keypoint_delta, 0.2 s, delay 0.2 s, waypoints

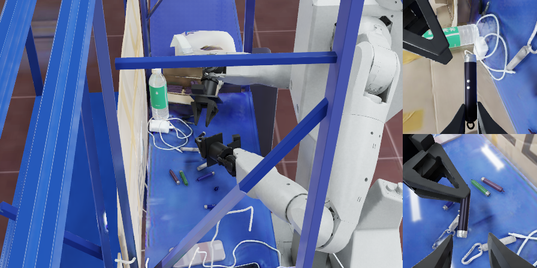R 1 1445 1634, -18 53 -83, -93 17 31, 35. L -8 1459 1558, -58 27 77, 7 96 -29, 12. Camera 1564, 0 68 74, 100 0 0

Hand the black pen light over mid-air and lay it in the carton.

R503503512501493495494498501 L497503512497487502499509495
